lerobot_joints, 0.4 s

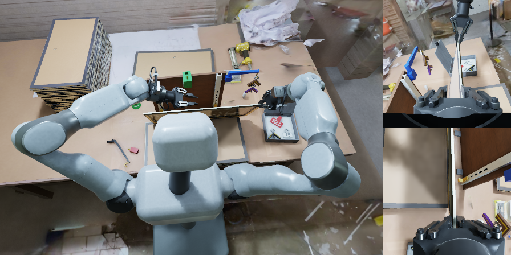R joints -47 -61 0 106 65 22 -58, 379 -405 318, 36 24 -90, 93 -1 37, 10. L joints 79 65 -66 -113 -110 -3 33, 380 -99 400, 14 -84 -53, -96 0 -27, 29. Camera -193 -37 1215, 47 -3 -88, -9 -100 -1
{"right_j1.pos": -46.9, "right_j2.pos": -61.5, "right_j3.pos": 0.2, "right_j4.pos": 106.1, "right_j5.pos": 65.3, "right_j6.pos": 22.2, "right_j7.pos": -58.1, "right_grip.pos": 11, "left_j1.pos": 78.6, "left_j2.pos": 64.5, "left_j3.pos": -66.0, "left_j4.pos": -113.2, "left_j5.pos": -109.8, "left_j6.pos": -2.9, "left_j7.pos": 32.7, "left_grip.pos": 33}

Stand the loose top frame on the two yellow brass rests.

{"right_j1.pos": -50.1, "right_j2.pos": -61.4, "right_j3.pos": 2.5, "right_j4.pos": 103.3, "right_j5.pos": 67.2, "right_j6.pos": 21.4, "right_j7.pos": -60.4, "right_grip.pos": 0, "left_j1.pos": 81.0, "left_j2.pos": 65.8, "left_j3.pos": -66.3, "left_j4.pos": -112.5, "left_j5.pos": -109.8, "left_j6.pos": -4.3, "left_j7.pos": 31.2, "left_grip.pos": 34}
